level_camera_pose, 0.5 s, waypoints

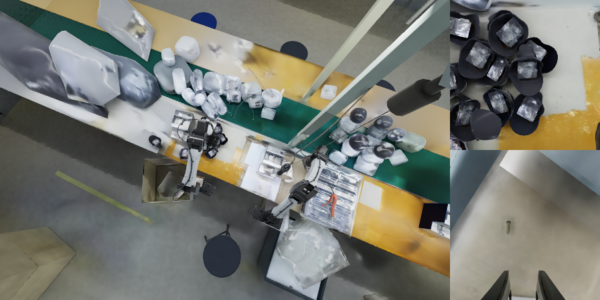R 595 1277 244, 8 100 1, 19 -1 -98, 20. L -76 1042 373, 21 89 41, 91 -2 -42, 98. Camera 1343, 2 96 27, 100 -2 0
R649819311508600501519499402020 L481761343521589541591498458098

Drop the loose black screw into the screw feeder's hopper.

R650819315514599501512499401019
